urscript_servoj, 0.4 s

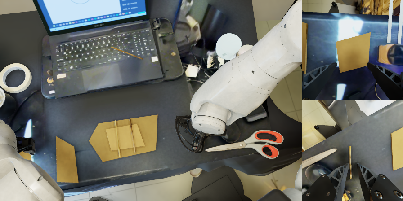R joints -145 70 110 -126 39 18 19, 268 -148 34, 0 1 -100, 74 67 1, 23. L joints -7 -76 96 -42 55 -44 43, 507 361 14, -9 9 -99, 37 93 5, 82. Camera 157 90 965, 28 -17 -94, -53 -85 0
servoj([-2.5309, 1.2264, 1.9174, -2.2075, 0.6876, 0.3209, 0.3401]) # right
rq_move(184) # right
servoj([-0.1222, -1.3253, 1.6805, -0.7244, 0.9643, -0.7741, 0.7454]) # left
rq_move(3) # left

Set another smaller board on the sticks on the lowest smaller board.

rq_move(182) # right
servoj([-0.0583, -1.2995, 1.6915, -0.6021, 1.0186, -0.7774, 0.8897]) # left
rq_move(0) # left
